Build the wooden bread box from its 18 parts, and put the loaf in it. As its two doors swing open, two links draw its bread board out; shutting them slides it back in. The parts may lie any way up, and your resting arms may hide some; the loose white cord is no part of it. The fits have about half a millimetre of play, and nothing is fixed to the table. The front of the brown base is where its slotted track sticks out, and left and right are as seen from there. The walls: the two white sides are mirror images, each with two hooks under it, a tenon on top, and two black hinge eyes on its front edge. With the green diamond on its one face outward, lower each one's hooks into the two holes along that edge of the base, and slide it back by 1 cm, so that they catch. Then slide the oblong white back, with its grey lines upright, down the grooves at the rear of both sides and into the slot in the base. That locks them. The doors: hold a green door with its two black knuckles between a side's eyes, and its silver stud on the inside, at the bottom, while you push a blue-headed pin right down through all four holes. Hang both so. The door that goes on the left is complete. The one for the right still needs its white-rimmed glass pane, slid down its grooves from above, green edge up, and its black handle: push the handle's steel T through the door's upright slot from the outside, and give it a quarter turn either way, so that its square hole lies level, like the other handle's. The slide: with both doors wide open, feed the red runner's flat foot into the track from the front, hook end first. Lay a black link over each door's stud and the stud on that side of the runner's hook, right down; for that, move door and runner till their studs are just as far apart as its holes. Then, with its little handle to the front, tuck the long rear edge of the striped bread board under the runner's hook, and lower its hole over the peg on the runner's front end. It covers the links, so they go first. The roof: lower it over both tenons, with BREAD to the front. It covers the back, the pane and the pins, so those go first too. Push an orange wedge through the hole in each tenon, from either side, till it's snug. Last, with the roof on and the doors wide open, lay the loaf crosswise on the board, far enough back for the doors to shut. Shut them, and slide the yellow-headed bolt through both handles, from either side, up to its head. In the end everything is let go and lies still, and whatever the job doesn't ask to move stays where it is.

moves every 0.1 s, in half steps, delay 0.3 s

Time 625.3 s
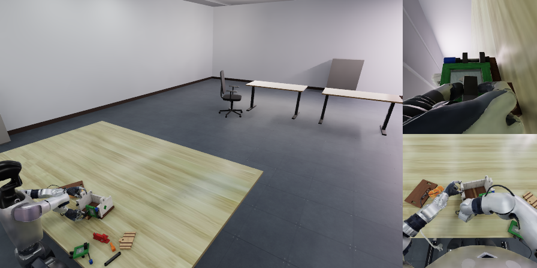C524 R315765519598501521498600502014e306711492 L300751549585546473532496595034e224725517

L497506502
L497506502
L497504502
L497504502
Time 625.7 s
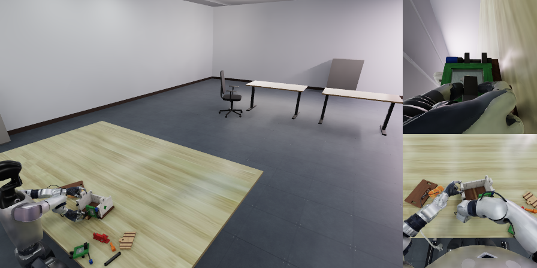C524 R315765519598497520503600500014e302712491 L300751549585546473532496595034e224725517

L498504504
L498504501
L497506502
L498504504
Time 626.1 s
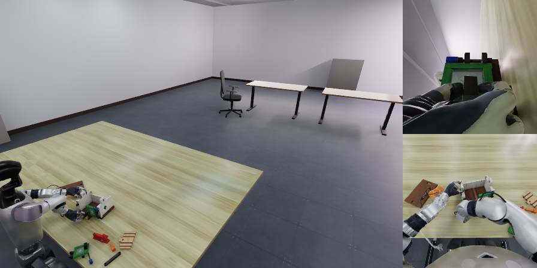C524 R315765518598497520503600499014e302713491 L300751549585546473532496595034e224725517

L497504502
L497504502
L497506502
L497506502
L497504502
R501500502 L498504504
R500500504 L498504504
R500500504 L497506502
R503498505 L497506502
R503500508 L497504502
R503500508 L497504502
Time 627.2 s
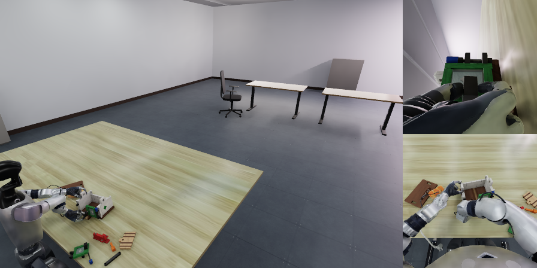C524 R315765519598496520504600499014e301713491 L300751549585545473532496595034e224725517

R504498510500500493490 L497504502
R501500509500498486490 L498504504
R505500508501500487490 L498506501
R505500508503500493490 L499504503
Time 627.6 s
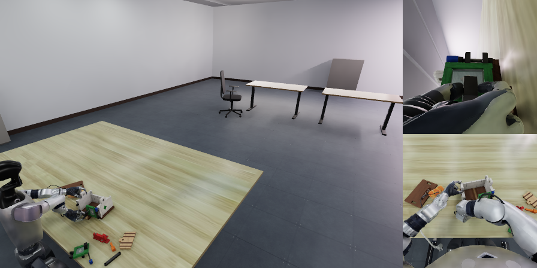C524 R315765519598496520505600496014e299713491 L300751549585545473532496595034e224725517

R504500510507500503490 L499504503
R506500510508500509490 L498504504
R501502509510498515490 L499504503
R503500508512500519490 L498504501
